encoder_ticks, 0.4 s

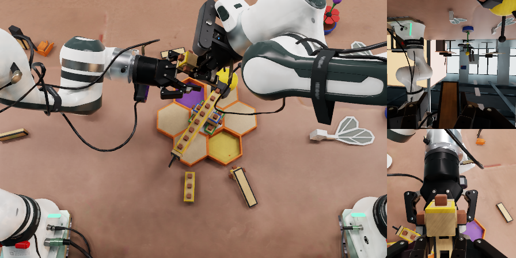R joints 37 -5 18 -125 31 151 -49, 341 24 344, 10 57 -82, 99 -15 2, 32. L joints -16 4 -21 -138 -108 113 -35, 333 14 306, -14 -98 -11, 99 -14 -1, 51. Camera -89 19 1042, 36 1 -93, 0 -100 -2
2466,1996,2252,622,2399,3761,1491,32,1861,2093,1812,476,819,3337,1647,51

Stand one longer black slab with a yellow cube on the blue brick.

2466,1996,2252,622,2399,3761,1491,0,1846,2143,1801,521,807,3360,1673,51
